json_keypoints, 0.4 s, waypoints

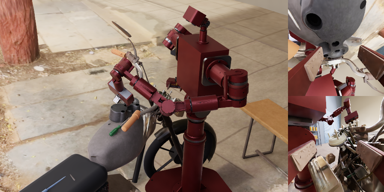R 62 -211 953, 57 81 13, 82 -58 0, 74. L 458 30 1057, -27 -54 -80, 51 -78 37, 61. Camera 876 1676 1980, -27 -84 -47, -95 31 0
{"right": {"points": [-6.7, -307.9, 938.1, 23.9, -183.7, 953.1, 100.5, -238.1, 953.2]}, "left": {"points": [490.1, 95.0, 1152.8, 478.5, -2.0, 1072.2, 437.7, 61.2, 1042.6]}}

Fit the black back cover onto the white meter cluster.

{"right": {"points": [-6.7, -307.8, 938.0, 23.9, -183.5, 953.0, 100.5, -237.9, 953.1]}, "left": {"points": [483.6, 78.0, 1119.6, 469.6, -18.4, 1040.1, 432.0, 40.2, 1011.3]}}
